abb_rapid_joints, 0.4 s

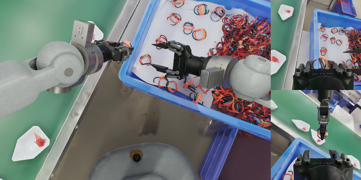R joints -4 16 -59 122 29 -13 -14, 436 -98 203, 48 66 -57, 85 -20 48, 56. L joints -26 -47 81 -109 -131 24 -29, 479 -21 191, 32 -50 -81, -51 -81 30, 44. Camera 205 -6 1055, 16 -3 -99, -16 -99 0
T_ROB_R: MoveAbsJ [-3.7,16.4,-58.9,122.3,29.0,-13.1,-14.4], vmax, fine, tool0;
T_ROB_R: g_MoveTo 56.2;
T_ROB_L: MoveAbsJ [-26.1,-46.7,81.1,-109.3,-130.8,24.2,-29.1], vmax, fine, tool0;
T_ROB_L: g_MoveTo 44.4;

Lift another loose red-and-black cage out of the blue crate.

T_ROB_R: MoveAbsJ [2.1,25.8,-59.0,101.6,27.7,-4.2,-38.8], vmax, fine, tool0;
T_ROB_R: g_MoveTo 56.1;
T_ROB_L: MoveAbsJ [-24.5,-48.3,81.9,-103.7,-139.2,21.8,-36.2], vmax, fine, tool0;
T_ROB_L: g_MoveTo 0.0;
